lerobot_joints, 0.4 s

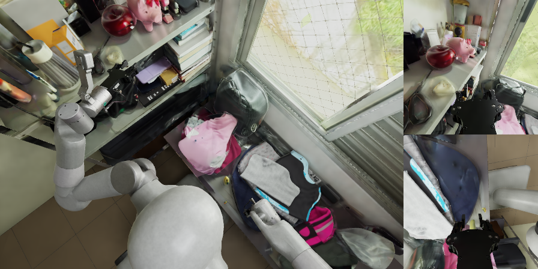R joints 106 44 -134 -125 -105 -57 -5, 269 -166 172, 0 0 -100, -99 12 0, 36. L joints 64 28 -118 -137 -123 53 22, 211 533 615, 89 40 -19, 44 -88 17, 38. Camera 119 25 1201, 20 24 -95, 76 -65 0
{"right_j1.pos": 106.1, "right_j2.pos": 44.5, "right_j3.pos": -133.7, "right_j4.pos": -124.7, "right_j5.pos": -105.5, "right_j6.pos": -56.7, "right_j7.pos": -5.3, "right_grip.pos": 51, "left_j1.pos": 63.6, "left_j2.pos": 28.0, "left_j3.pos": -117.9, "left_j4.pos": -136.8, "left_j5.pos": -122.9, "left_j6.pos": 52.7, "left_j7.pos": 22.4, "left_grip.pos": 54}

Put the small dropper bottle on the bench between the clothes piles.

{"right_j1.pos": 106.1, "right_j2.pos": 44.5, "right_j3.pos": -133.7, "right_j4.pos": -124.7, "right_j5.pos": -105.5, "right_j6.pos": -56.7, "right_j7.pos": -5.3, "right_grip.pos": 52, "left_j1.pos": 69.4, "left_j2.pos": 21.7, "left_j3.pos": -128.6, "left_j4.pos": -136.8, "left_j5.pos": -129.6, "left_j6.pos": 53.1, "left_j7.pos": 28.9, "left_grip.pos": 53}
